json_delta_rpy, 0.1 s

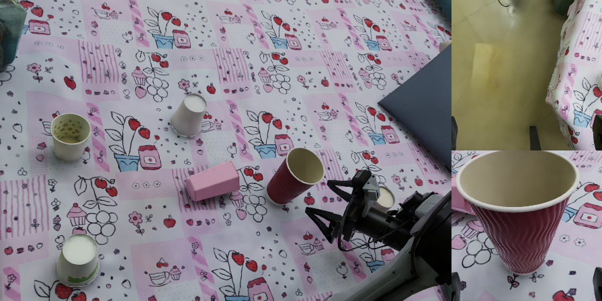R 209 -452 85, 86 32 -39, 33 -94 -4, 97. L 269 277 322, 46 1 -89, 3 -100 0, 98. Camera 76 199 846, 32 -53 -79, -50 -80 33

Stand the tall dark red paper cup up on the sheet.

{"right": {"position": {"x": 5.9, "y": 2.3, "z": -2.2}, "rotation": {"roll": 0.2, "pitch": -0.5, "yaw": 0.0}, "grip": 1.00}}
